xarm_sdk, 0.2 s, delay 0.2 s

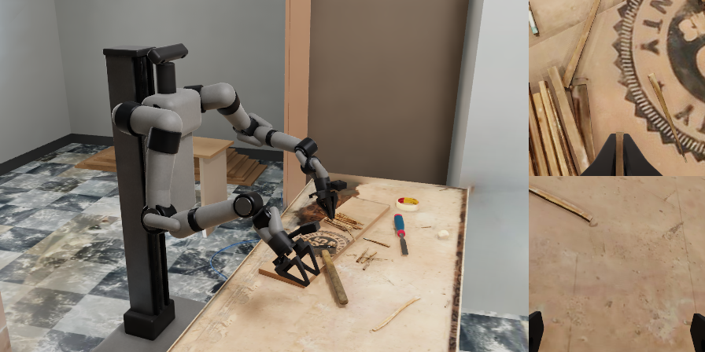R 597 -286 130, 76 -13 -63, 0 -98 20, 89. L 516 230 67, 40 -34 -85, -62 -78 1, 4. Base. Camera 929 -1435 835, -35 87 -34, 93 37 0
right.set_servo_cartesian([597.0, -286.0, 130.3, 162.5, -48.4, 13.3])
right.set_gripper_position(840)
left.set_servo_cartesian([516.2, 230.4, 67.5, 179.0, -31.4, -38.2])
left.set_gripper_position(40)
base.move(0.0, 0.0, 0.0)

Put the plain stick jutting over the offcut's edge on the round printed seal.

right.set_servo_cartesian([597.0, -286.3, 130.2, 162.5, -48.4, 13.3])
left.set_servo_cartesian([517.8, 231.3, 69.6, 179.4, -31.4, -38.3])
left.set_gripper_position(0)
base.move(-0.2, 0.1, 0.0)
